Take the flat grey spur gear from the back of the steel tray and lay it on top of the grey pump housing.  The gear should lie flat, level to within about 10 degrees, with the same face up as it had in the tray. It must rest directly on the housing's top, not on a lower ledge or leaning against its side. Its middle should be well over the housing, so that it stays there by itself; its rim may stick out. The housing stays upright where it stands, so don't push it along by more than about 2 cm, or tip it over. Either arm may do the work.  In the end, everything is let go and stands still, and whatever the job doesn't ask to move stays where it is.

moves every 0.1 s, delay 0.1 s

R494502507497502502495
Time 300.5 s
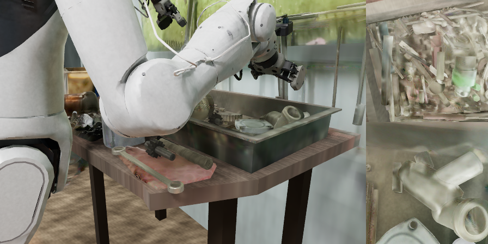C517 R567532444554557562575502434121e487525350 L495496535550582527550498414120e390471516

R487504515494504505500
R476504530491506508490
R471505537488508511492
R464506546487508512486
R463508547486510513490
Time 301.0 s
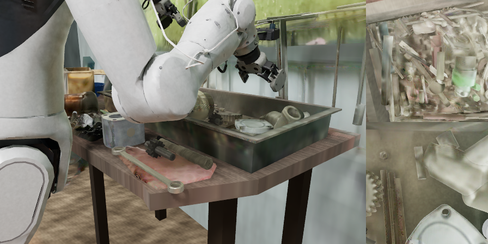C517 R558537454551573545566500425108e488522365 L495496535550582527550498414120e390471516

R465513544486509513493
R470514540487508511500
R467520533491507513500
R472519527493506511500
R488513514493505506500
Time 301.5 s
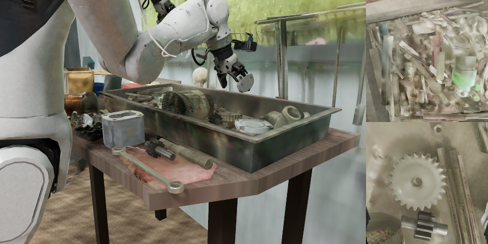C517 R543545472540590519554493416100e474511399 L495496535550582527550498414120e390471516

R491509512495503505500
R495506507497502503500
R498503504
hold
hold
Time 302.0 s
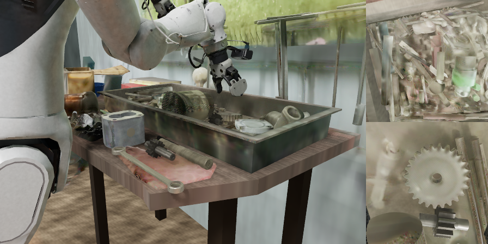C517 R540549476536593511551491414100e475505405 L495496535550582527550498414120e390471516

hold
hold
R500499502e501499500
R500496506502499500500e504499500
R501491511503497499500e508499499
R502487515504497498500e513498498
